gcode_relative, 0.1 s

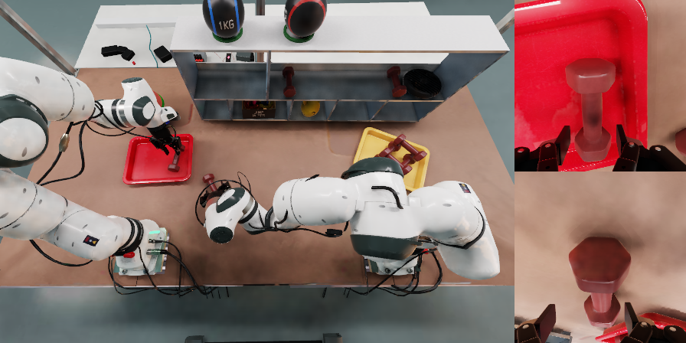R 204 222 59, 62 26 -74, -49 87 -10, 77. L 374 435 74, -34 -8 -94, -10 -99 12, 54. Camera -46 20 935, 35 1 -94, 0 -100 -1

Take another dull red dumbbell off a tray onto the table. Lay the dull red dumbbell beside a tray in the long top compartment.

T1 G91 G1 X3.5 Y1.8 Z-3.7 A0.0 B0.0 C0.0 S75.9
T2 G91 G1 X-1.8 Y-0.6 Z-4.9 A0.0 B0.0 C0.0 S54.1
